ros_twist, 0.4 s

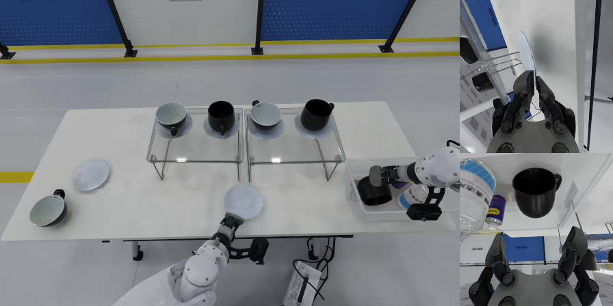R 497 -441 145, 38 -2 -92, 4 100 0, 112. L 413 25 58, 77 -36 -53, -48 22 -85, 4. Camera 157 31 780, 57 1 -82, -1 -100 -2

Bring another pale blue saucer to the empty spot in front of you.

right_twist: {linear: {x: 0.000, y: 0.000, z: 0.000}, angular: {x: 0.00, y: 0.00, z: 0.00}}
right_gripper: {position: 0.112}
left_twist: {linear: {x: -0.002, y: -0.118, z: -0.002}, angular: {x: 0.00, y: -0.01, z: -0.10}}
left_gripper: {position: 0.000}
